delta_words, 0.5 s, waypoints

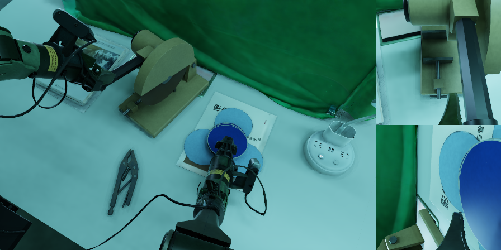R 110 772 338, 25 54 81, -15 84 -51, 57. L -187 512 410, 42 76 49, 75 0 -66, 55. Camera 829, 1 88 47, 100 -1 0

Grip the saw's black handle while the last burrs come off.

R left 12 up 22 near 36 tipnear 1 ccw 1 open 1 L open 1
